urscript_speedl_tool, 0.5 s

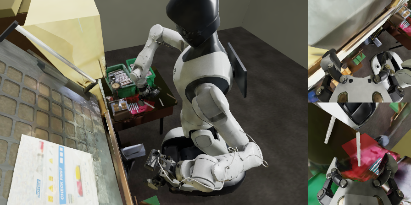R -56 1036 962, 27 94 -21, -62 0 -78, 120. L -13 749 306, -74 60 30, 36 -2 93, 120. Camera 1080, 0 74 68, 100 0 0

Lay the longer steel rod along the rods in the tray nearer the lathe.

speedl(in_tool([-0.002, -0.002, 0.004, 0.00, -0.01, 0.00]), a=5) # right
rq_move(86) # right
speedl(in_tool([0.000, 0.000, 0.000, 0.00, 0.00, 0.00]), a=5) # left
rq_move(0) # left
